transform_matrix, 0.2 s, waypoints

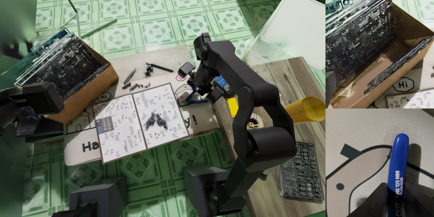R 406 -230 27, -1 0 -100, -81 -59 0, 10. L 352 230 280, 75 2 -66, 2 -100 0, 86. Camera 177 -56 584, 29 -4 -96, -13 -99 0
right matrix: 0.588 -0.809 -0.006 0.406 -0.809 -0.588 0.005 -0.230 -0.007 0.003 -1.000 0.027; gripper: 0.010
left matrix: 0.657 0.020 0.754 0.352 0.013 -1.000 0.015 0.230 0.754 0.000 -0.657 0.280; gripper: 0.086

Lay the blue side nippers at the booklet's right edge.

right matrix: 0.586 -0.810 -0.007 0.406 -0.810 -0.586 -0.002 -0.231 -0.003 0.007 -1.000 0.022; gripper: 0.003
left matrix: 0.656 0.020 0.754 0.353 0.013 -1.000 0.015 0.230 0.754 0.000 -0.656 0.280
